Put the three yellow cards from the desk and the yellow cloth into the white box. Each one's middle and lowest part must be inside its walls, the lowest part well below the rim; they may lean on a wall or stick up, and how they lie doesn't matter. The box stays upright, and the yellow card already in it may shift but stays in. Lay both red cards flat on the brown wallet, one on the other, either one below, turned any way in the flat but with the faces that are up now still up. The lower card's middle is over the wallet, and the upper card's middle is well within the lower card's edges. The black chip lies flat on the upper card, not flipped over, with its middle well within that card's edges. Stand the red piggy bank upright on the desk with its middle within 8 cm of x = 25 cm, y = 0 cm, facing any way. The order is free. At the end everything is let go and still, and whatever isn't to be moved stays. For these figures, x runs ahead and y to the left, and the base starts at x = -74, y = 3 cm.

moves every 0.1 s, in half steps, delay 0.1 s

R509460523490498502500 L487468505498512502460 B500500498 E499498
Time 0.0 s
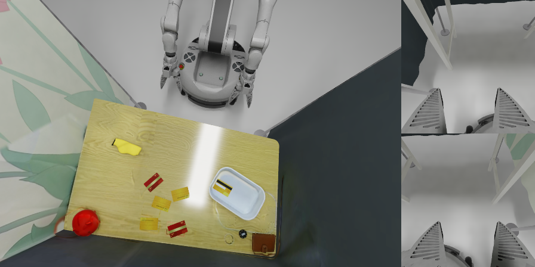C579 R449797382491587452402501520119e484689498 L559796355490587451402500520119e596690469 E500533

R516418548480498502500 L473434510495524503460
R522408569478496502500 L472422514495528503464
R523408573480496502500 L475424517497530505488
R523408573480496502500 L473424516497530505495
R525408570478496502500 L473422516495530503500
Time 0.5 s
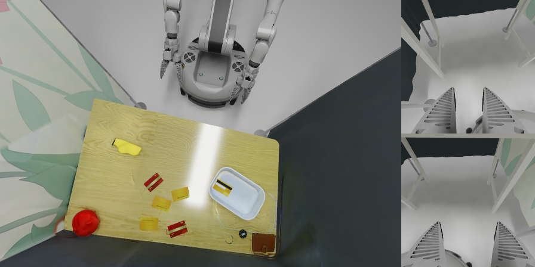C579 R453773393490576436401501517119e487679522 L552777356475584451409498542062e606687469 E500533

R525408570478498502500 L469422517495530505500
R523406573478498502500 L471424516497530505500
R523406573478496502500 L473424516496528503500
R523406571480496502500 L472420514495528503500
R523406571480496502500 L469418510495530503500
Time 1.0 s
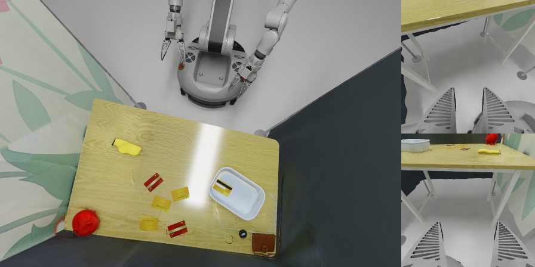C579 R458748409490560421401502514119e491657547 L543757360460580456424496564062e620681465 E500533

R522406569478496502500 L471420510495530503500
R522406569478498502500 L473418508493528504500
R522404569480498500500 L473418510495528505500
R523406571480496502500 L470418512495530505500
R520406569478496502500 L471418508493530504500
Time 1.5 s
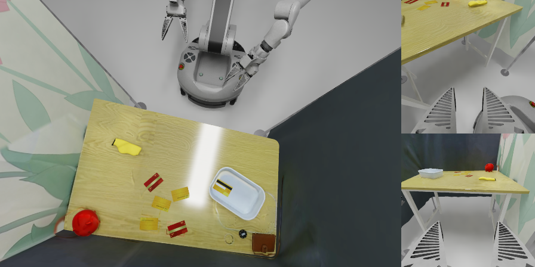C579 R463722424491542410401502511119e493631560 L536737364446577465443497582062e631672456 E500533

R520406567478496502500 L469416508493530504500
R520404567480498502500 L469416508493530504500
R520404567480498502500 L469414508493530504500
R522404565478496502500 L471414506493530506500
R514444540488498502500 L482446500495518503500
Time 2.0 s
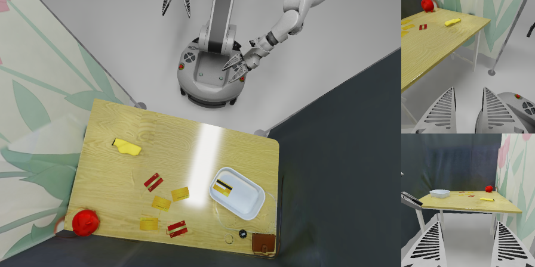C579 R468697439493522403400501508119e493613563 L528716367435573478466499594062e637664447 E500533

R505484515 L495482497
L498498502
L497500505
L497500505
L497500505
L499500504
hold
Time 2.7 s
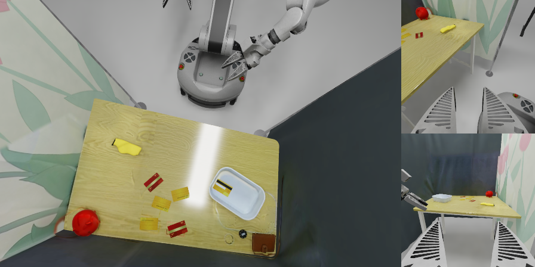C579 R468695441493521403400501508119e493609563 L527714366434572478469501595062e638661444 E500533

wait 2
B505500499
B510499499
B514499499
B518498500
B520498500
B521497500
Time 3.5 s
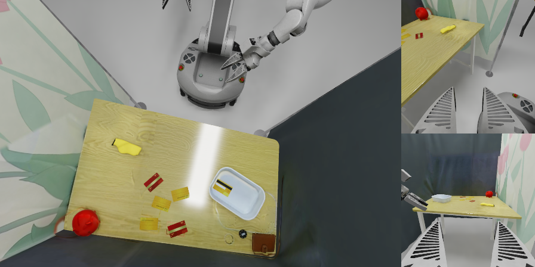C579 R468695438493521403400501508119e493609560 L526714363434572478469500595062e637661441 E500533

B521497499
B521496499
B521496499
B521495500
B521495500
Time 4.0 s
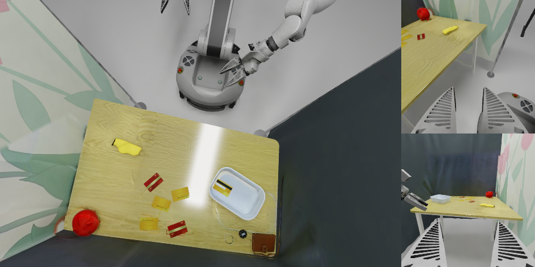C579 R466695432492521403400501508119e491609554 L525714357434572478469500595062e636661435 E500533

B521495500
B521496499
B521496499
B522496500
B522496500
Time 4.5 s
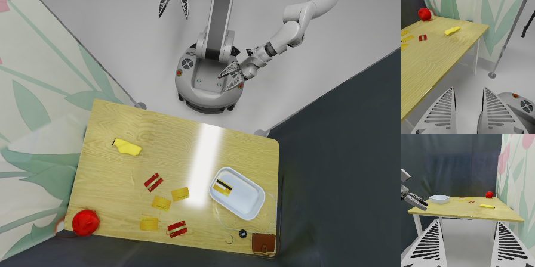C579 R464695427492521403400501508119e489609548 L522714352434572478469500595062e634661429 E500533

B522496499
B522496499
B521496500
B521495500
B521495499
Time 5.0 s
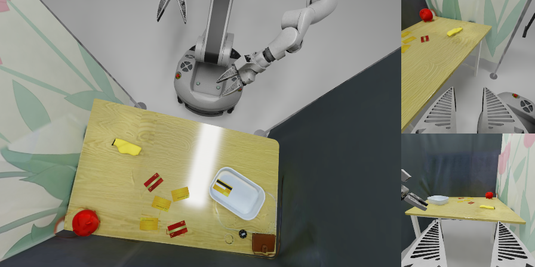C579 R462695421492521403400501508119e488609542 L521714345434572478469500595062e632661423 E500533

B521495499
B521496499
B521496500
B521496500
B521496499
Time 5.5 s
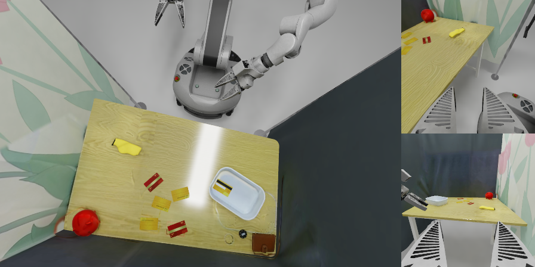C579 R460695415492521403400501508119e486609537 L518714340434572478469500595062e630661417 E500533

B521496499
B521496500
B521495500
B521495499
B522495500
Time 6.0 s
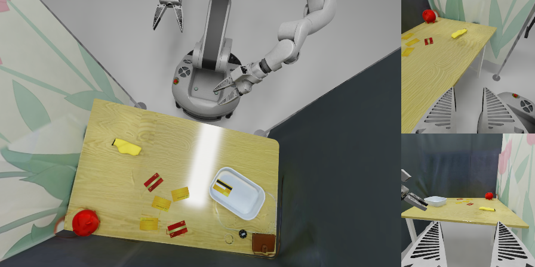C579 R458695409492521403400501508119e484609531 L516714334434572478469500595062e628661411 E500533

B522496500
B522496499
B521496499
B521496499
B521496500
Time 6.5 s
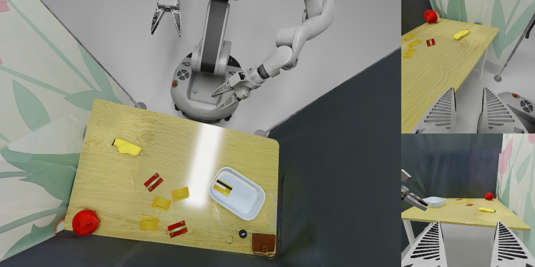C579 R456695403492521403400501508119e482609525 L514714328434572479469500595062e626661405 E500533

B521496500
B521495500
B521495499
B521495499
B521496500
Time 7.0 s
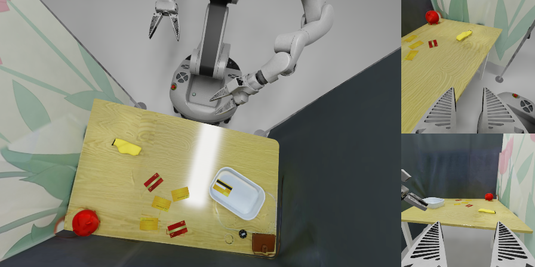C579 R454695397492521403400501508119e480609519 L512714322434572479470500595062e624661399 E500533

B521496500
B522496499
B522496499
B522496500
B521496500
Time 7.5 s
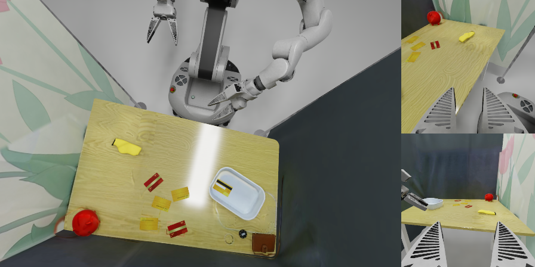C579 R452695391492521403400501509119e478609513 L510714316434572479470500595062e622661393 E500533

B521495499
B521495499
B521495500
B521496500
B521496500
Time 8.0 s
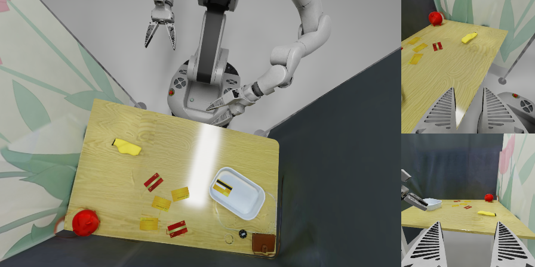C579 R450695386492521403400501509119e477609507 L508714310434572479470500595062e620661387 E500533

B521496499
B521496499
B521496500
B522495500
B522495500
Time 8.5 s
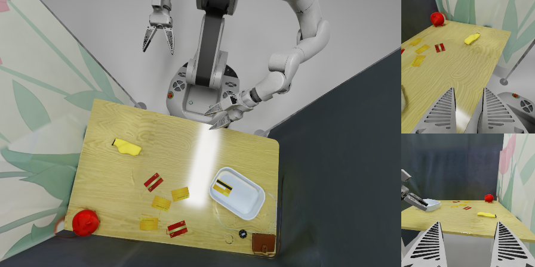C579 R448695380492521403400501509119e475609501 L506714304434572479470500595062e618661381 E500533

B522495499
B521496499
B521496499
B521496500
B521496500
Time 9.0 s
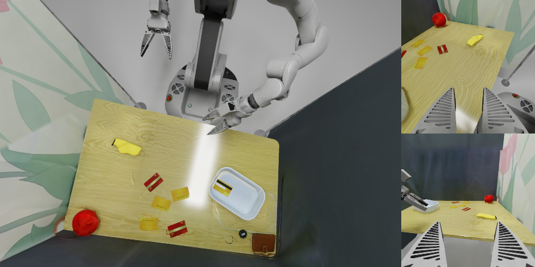C579 R446695374492521403400501509119e473609496 L504714299434572479470500595062e616661375 E500533

B521496499
B521495499
B521495500
B521495500
B522496499
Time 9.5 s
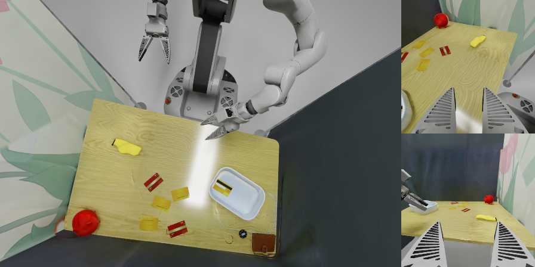C579 R444695368491521403400501509119e471609490 L502714293434572479470500595062e614661369 E500533

B522496499
B522496499
B521496500
B521496500
B521496500
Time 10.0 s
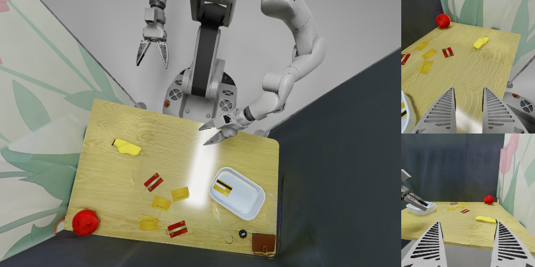C579 R442695362491521403400501509119e469609484 L500714287434572479470500595062e612661363 E500533

B521496499
B521495499
B521495499
B521495500
B521496500
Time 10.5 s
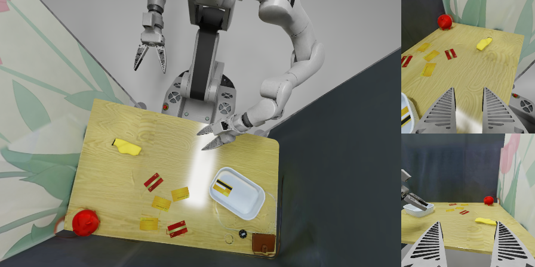C579 R440695357491521403400501509119e467609478 L498714281434572479470500595062e610661357 E500533

B521496500
B521496499
B522496499
B522496499
B522496500
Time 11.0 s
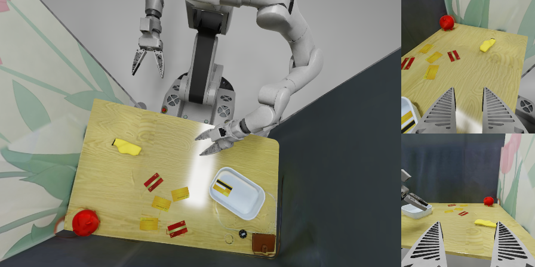C579 R438695351491521403400501509119e465609472 L496714275434572479470500595062e608661351 E500533

B521495500
B521495500
B521495499
B521496499
B521496499
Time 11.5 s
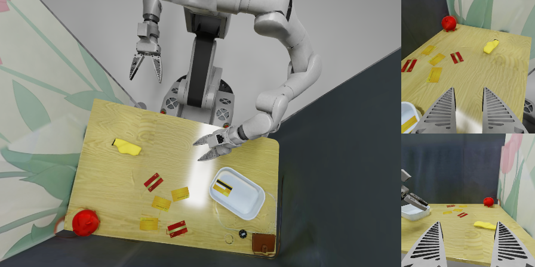C579 R436695345491521403400501509119e463609466 L493714269434572479470500596062e606661345 E500533

B521496500
B521496500
B521496500
B522496499
B522496499
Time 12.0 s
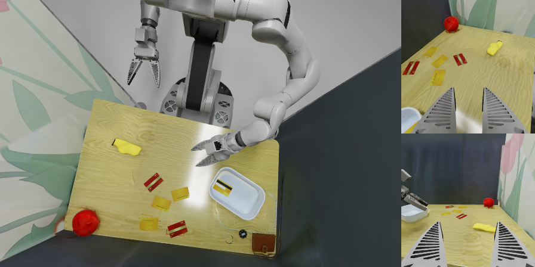C579 R434695339491521403400501509119e461609461 L492714263434572479470500596062e604661339 E500533

B522495499
B521495500
B521495500
B521496500
B521496499
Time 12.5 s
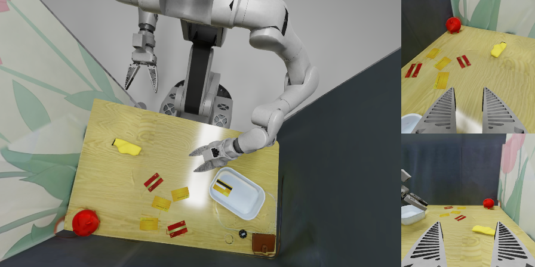C579 R432695333491521403400501509119e459609455 L489714257434572479471500596062e602661333 E500533

B521496499
B521496499
B521496500
B521496500
B522495500
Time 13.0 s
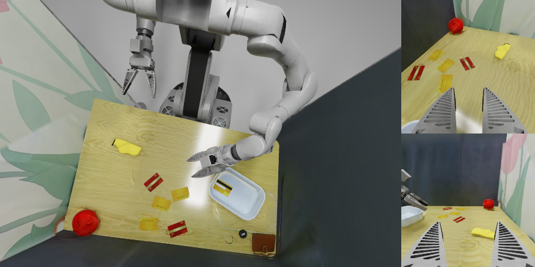C579 R430695328491521403400501510119e458609449 L487714252434572479471500596062e600661327 E500533

B522495499
B522495499
B521496500
B521496500
B521496500
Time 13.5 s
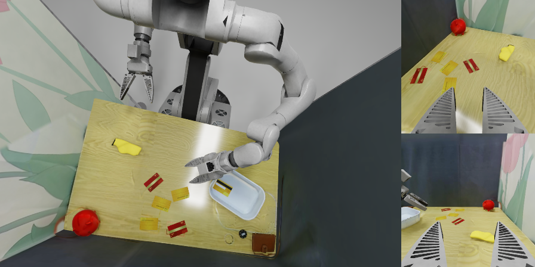C579 R428695322491521403400501510119e456609443 L485714246434572479471500596062e598661321 E500533

B521496499
B521496499
B521495499
B521495500
B521495500
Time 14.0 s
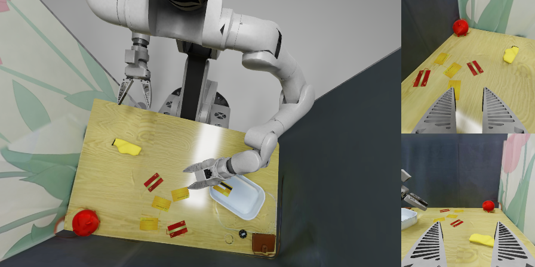C579 R426695316491521403400501510119e454609437 L483714240434572480471500596062e596661315 E500533

B522496499
B522496499
B522496500
B521496500
B521496500
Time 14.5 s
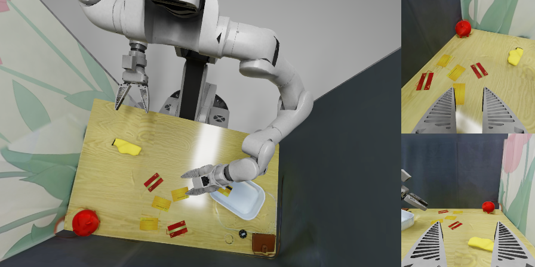C579 R424695310490521403400501510119e452609431 L481714234434572480471500596062e594661309 E500533

B521496499
B521496499
B516496500
B511496500
B507497500
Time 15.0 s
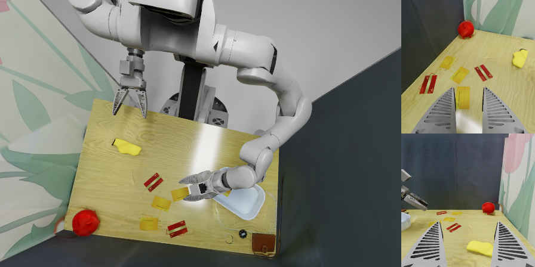C579 R422695305490521403401501510119e450609427 L479714229434572480471500596062e592661304 E500533

hold
hold
hold
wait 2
L494500501e497502495
L482500500502502502500e491506486
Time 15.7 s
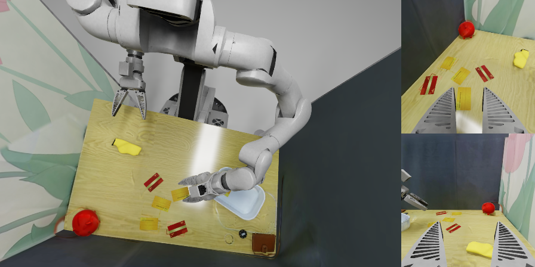C579 R422695304490521403401501510119e450609425 L478714228434572480471500596062e590662302 E500533

L465502498505504505500e484510473
L450502495506508507500e475512463
L430500498506512509500e468514452
L415496497506514509500e459512440
L406494501506516509500e453508429
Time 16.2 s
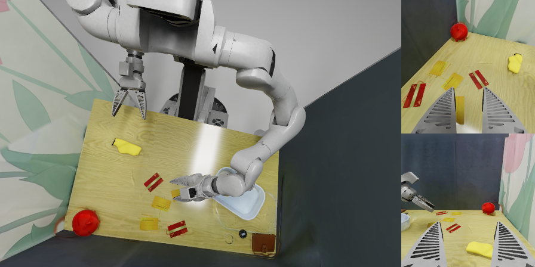C579 R422695304490521403401501510119e450609425 L464717230429570491479492598062e584663292 E500533

L399492505506520507500e447500420
L397494505503524503500e439492413
L397494509502526502500e434482409
L404496510502526498500e429470407
L416502509498528492500e425458406
